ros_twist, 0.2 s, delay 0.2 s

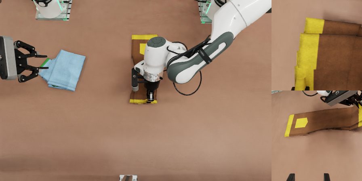R 552 -313 389, -36 58 -73, 93 11 -36, 39. L 597 90 68, 39 -4 -92, -92 -2 -39, 12. Camera 873 28 1040, -32 -1 -95, -2 100 0

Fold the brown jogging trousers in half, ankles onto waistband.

right_twist: {linear: {x: 0.000, y: 0.000, z: 0.000}, angular: {x: 0.00, y: 0.00, z: 0.00}}
right_gripper: {position: 0.038}
left_twist: {linear: {x: -0.106, y: -0.002, z: 0.141}, angular: {x: 0.01, y: -0.65, z: 0.01}}
left_gripper: {position: 0.000}
